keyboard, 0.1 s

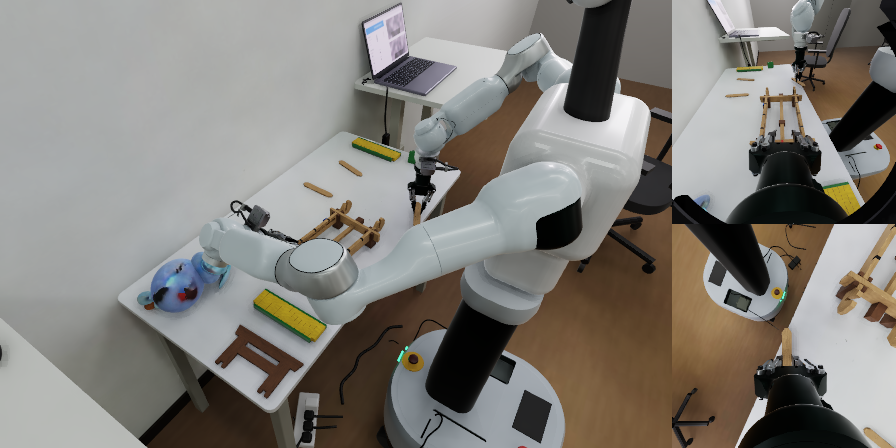R 282 930 1091, 0 100 -2, -99 0 17, 23. L -101 820 815, 50 65 56, 73 2 -68, 36. Camera 962, 0 67 74, 100 0 0

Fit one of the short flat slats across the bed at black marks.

R> a5 r6 s7 k3 e1 j1 x23 L> d9 r4 w6 i2 e1 l1 z4
